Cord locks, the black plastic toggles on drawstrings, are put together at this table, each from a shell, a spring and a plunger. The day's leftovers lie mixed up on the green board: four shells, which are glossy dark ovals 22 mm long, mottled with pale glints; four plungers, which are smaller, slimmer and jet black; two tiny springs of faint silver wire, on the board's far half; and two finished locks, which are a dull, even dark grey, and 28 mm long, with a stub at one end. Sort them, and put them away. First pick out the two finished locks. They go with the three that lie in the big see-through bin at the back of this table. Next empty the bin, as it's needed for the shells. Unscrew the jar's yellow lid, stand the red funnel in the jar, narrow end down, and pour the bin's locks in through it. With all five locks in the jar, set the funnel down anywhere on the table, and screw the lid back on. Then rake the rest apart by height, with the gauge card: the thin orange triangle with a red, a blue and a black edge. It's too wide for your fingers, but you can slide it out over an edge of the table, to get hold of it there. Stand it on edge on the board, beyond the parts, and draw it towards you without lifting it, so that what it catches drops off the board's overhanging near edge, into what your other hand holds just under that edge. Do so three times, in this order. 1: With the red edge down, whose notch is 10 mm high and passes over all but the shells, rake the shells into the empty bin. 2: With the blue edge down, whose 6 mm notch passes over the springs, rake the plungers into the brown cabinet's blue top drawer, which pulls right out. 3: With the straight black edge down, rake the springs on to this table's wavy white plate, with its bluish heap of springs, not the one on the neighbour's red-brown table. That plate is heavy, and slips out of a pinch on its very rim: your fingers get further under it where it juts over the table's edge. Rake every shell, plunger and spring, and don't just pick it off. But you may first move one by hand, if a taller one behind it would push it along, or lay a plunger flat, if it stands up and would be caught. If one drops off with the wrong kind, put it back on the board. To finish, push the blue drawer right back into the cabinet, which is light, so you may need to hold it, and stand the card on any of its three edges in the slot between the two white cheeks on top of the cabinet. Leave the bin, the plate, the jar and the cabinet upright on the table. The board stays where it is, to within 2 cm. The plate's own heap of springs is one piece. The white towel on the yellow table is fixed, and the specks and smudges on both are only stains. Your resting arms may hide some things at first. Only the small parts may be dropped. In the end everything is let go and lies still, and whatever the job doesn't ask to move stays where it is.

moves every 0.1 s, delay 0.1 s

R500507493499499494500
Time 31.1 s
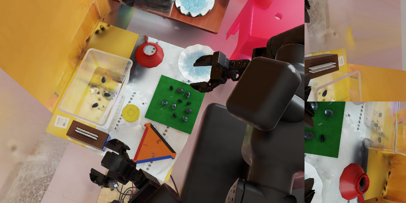C572 R538803380421559516519499598082e665732350 L450769289429559538547500588082e553760229

R500514486497499488500
R496505489498499493500e494510521
R495503490499499495480e494510526
R499509490499498491480
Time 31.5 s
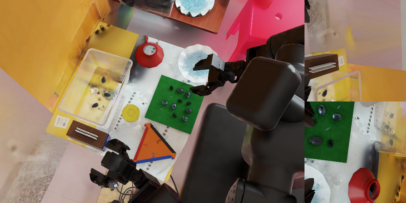C572 R539808376428568514519500598081e662735354 L450769289429559538547500588082e553760229

R497507487498498492483
R496501494499499497491
R497502494499500497461e493507515
R499505494499500496463e491508517
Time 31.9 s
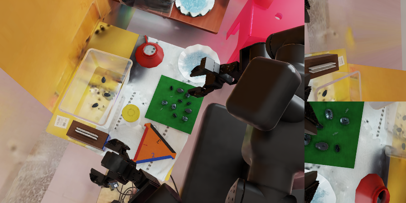C572 R539811373435575512517500598059e658740358 L450769289429559538547500588082e553760229

R498504495500498496471
R499504494499499496488
R498503494499500496500
R498503494499500496500
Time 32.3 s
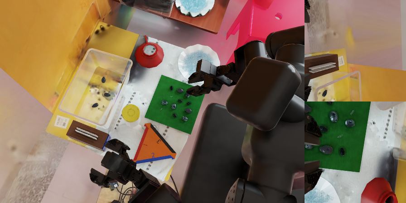C572 R539813371440580510517500599027e655744362 L450769289429559538547500588082e553760229

R497501496e492506510
R497500498e497502512
R499501502
hold
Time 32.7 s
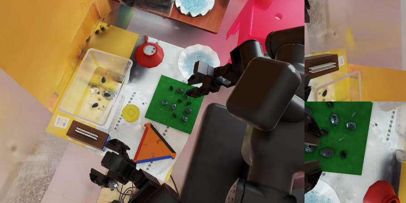C572 R539814369443581510516500599027e652746364 L450769289429559538547500588082e553760229

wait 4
R491507501
R484513503
R483513503
R489508502
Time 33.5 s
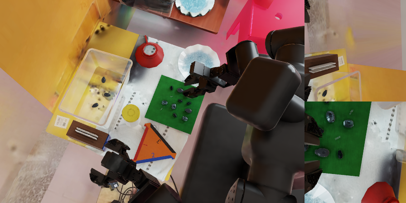C572 R535817370443581510516500599027e648748365 L450769289429559538547500588082e553760229

R493508500e493504510
R495510500e495502512
R496511502
R497508500
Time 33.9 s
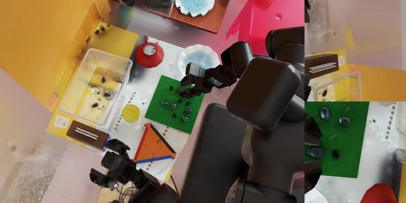C572 R531821371442581510517500599027e645750368 L450769289429559538547500588082e553760229

R498507500
R499507500
R500508500
R501507499e499499509
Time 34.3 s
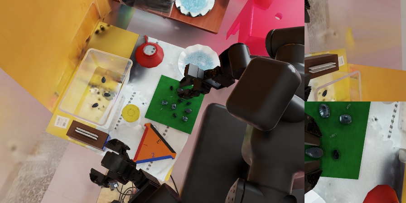C572 R531824371442581510517500599027e644751368 L450769289429559538547500588082e553760229

R501504499500499500484e499499508
R500502501500499499484
R500500500500500500488
R501501500500500500494
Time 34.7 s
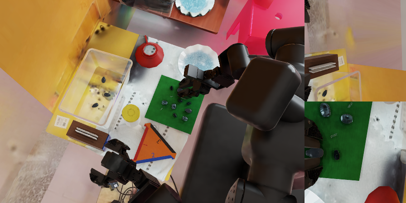C572 R530825371442581509516500599016e644751370 L450769289429559538547500588082e553760229

R502501500500500500495
R501501499499500499495
R501501499500500499505
hold
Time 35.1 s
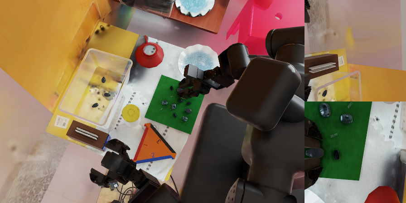C572 R530825371442581509516500599016e644751370 L450769289429559538547500588082e553760229

hold
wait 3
R501476500
R501452500
R492437504500499502500
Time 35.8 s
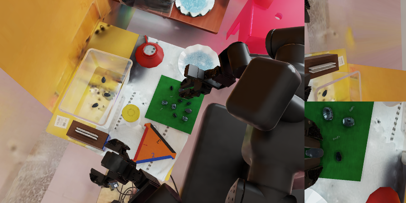C572 R532820370444583508515500599016e643752369 L450769289429559538547500588082e553760229

R489437505
R470446509500499503500e449524511
R455455509500499503500e433519543
R451467516e433511553
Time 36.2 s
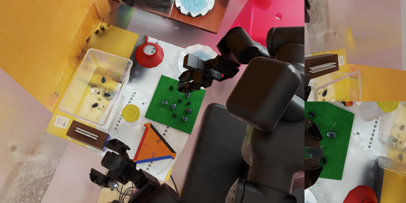C572 R527799368443582505513503599016e632757368 L450769289429559538547500588082e553760229

R449470515501499501500e433506550
R448473515e437499547
R463484511e460494536
R471491505500499500500
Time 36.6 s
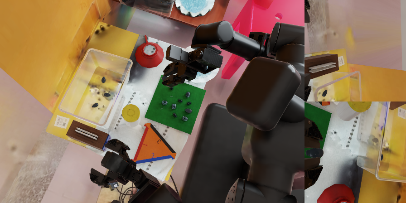C572 R510790371442582505512502599016e611759383 L450769289429559538547500588082e553760229

R470490501
R464487505499499501500e466486529
R474491503e480484529
R475493504
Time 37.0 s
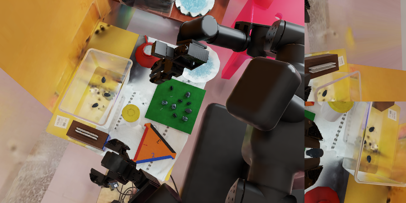C572 R498786373442582503510503599016e598755393 L450769289429559538547500588082e553760229

R469493500499498500500
R463491503e466482518
R474493503e478481521
R475497504
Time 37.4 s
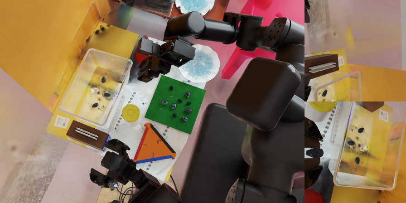C572 R486784373442582502509504600016e588750399 L450769289429559538547500588082e553760229

R468499501500498500500
R463497502e468484505
R474497503e479485509
R474498504500500500500
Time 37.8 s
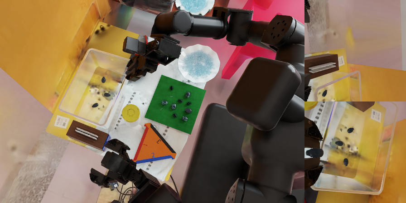C572 R474783373442582501507504600016e577745401 L450769289429559538547500588082e553760229

R468500503499499500500
R463498503
R475498503
R476504503499499500500e483486502
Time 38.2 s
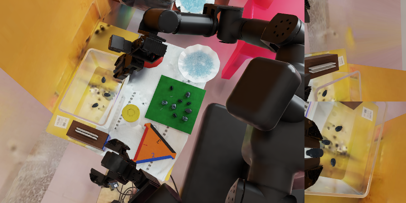C572 R462783375442582500506504600016e568740400 L450769289429559538547500588082e553760229

R470511503e480484500
R468512506
R479507502
R490512502
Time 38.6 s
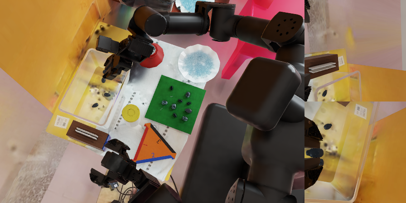C572 R451787375442582499505505600016e561735399 L450769289429559538547500588082e553760229

R493516503
R496517500
R496514500
R497511500
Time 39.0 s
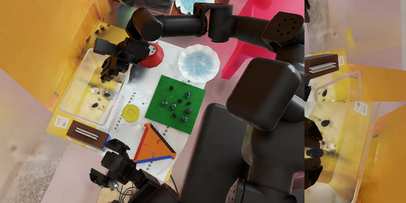C572 R449793376442582499505505600016e559735398 L450769289429559538547500588082e553760229

R498509500
R497507500
R498507500
R498507500
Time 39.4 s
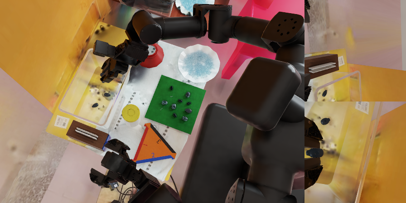C572 R448797377442582499505505600016e559735398 L450769289429559538547500588082e553760229

R497506500
R498505500
R499501500500499500514
R499499500500499501510
